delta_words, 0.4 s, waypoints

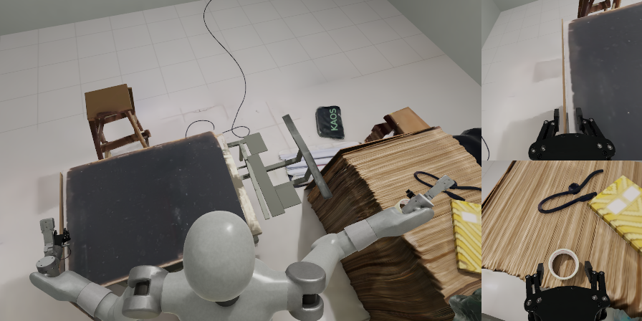R 771 1093 477, 56 70 43, 61 -1 -79, 70. L -771 1252 377, -38 58 72, 92 19 33, 29. Camera 1304, 2 86 52, 100 -2 0

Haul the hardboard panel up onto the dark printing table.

R right 0 open 1 L left 10 down 31 near 3 close 1
